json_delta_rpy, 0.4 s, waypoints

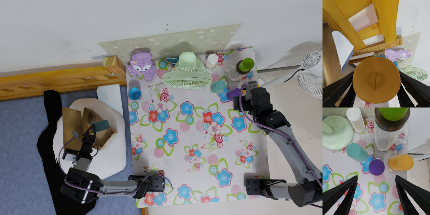R 452 -166 140, 50 9 -86, 17 -98 -1, 78. L 292 622 23, 96 -20 -21, 13 -36 92, 68. Camera 329 162 1057, 7 7 -99, 1 -100 -7

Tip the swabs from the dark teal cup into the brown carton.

{"right": {"position": {"x": 0.0, "y": 0.0, "z": 0.2}, "grip": 0.86}, "left": {"position": {"x": -0.9, "y": -2.8, "z": 0.3}, "rotation": {"roll": -0.4, "pitch": 0.0, "yaw": -0.2}, "grip": 0.73}}
